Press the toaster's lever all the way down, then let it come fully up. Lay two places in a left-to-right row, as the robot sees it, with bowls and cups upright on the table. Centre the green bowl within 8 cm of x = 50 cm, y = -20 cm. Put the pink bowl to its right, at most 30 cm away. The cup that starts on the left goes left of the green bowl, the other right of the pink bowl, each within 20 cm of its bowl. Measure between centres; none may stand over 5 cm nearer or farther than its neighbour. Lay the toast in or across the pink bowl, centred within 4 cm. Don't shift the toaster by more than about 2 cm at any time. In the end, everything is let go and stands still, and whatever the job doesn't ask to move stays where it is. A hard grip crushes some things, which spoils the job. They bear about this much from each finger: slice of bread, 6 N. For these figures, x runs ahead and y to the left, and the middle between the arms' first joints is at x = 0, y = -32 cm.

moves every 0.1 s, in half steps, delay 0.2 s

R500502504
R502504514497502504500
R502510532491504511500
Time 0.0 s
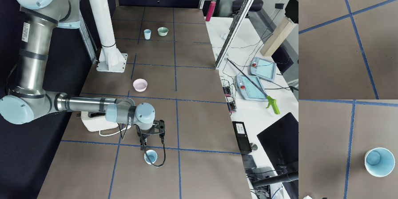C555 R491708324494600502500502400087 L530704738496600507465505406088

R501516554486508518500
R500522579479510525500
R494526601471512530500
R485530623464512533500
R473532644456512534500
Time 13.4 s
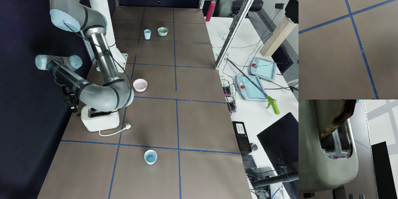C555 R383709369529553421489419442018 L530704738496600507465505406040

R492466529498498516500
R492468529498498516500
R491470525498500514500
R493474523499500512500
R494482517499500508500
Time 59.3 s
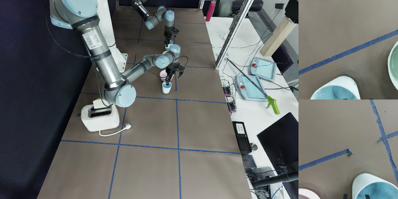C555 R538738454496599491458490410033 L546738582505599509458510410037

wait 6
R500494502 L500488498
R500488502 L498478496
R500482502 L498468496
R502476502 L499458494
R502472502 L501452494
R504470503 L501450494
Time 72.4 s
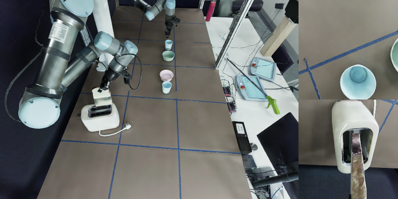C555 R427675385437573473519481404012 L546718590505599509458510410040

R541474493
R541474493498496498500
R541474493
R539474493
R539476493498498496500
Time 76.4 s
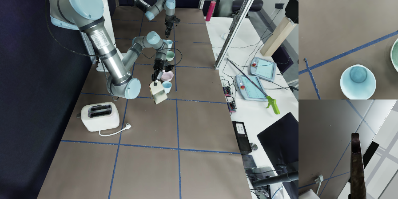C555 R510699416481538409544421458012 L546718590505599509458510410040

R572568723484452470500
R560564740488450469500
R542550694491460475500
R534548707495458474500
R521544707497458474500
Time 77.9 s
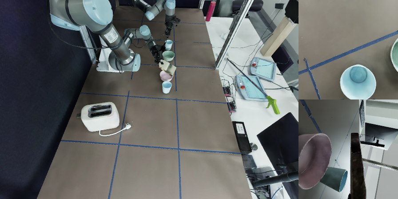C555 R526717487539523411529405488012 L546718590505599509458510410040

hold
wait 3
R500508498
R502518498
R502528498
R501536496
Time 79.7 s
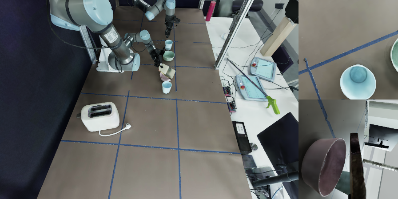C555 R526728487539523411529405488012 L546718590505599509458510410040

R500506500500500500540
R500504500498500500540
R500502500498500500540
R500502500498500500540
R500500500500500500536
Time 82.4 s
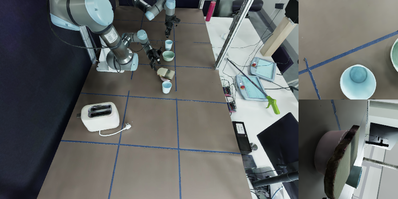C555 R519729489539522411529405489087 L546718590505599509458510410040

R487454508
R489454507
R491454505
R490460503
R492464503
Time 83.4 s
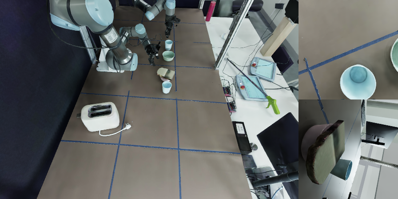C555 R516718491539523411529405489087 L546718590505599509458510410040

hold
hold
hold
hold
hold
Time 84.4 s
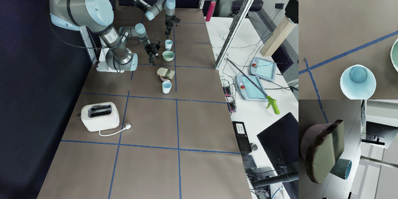C555 R515717491539523411529405488087 L546718590505599509458510410040

hold
hold
hold
hold
hold
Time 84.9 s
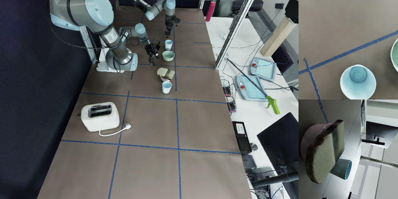C555 R515717491539523411529405488087 L546718590505599509458510410040

done
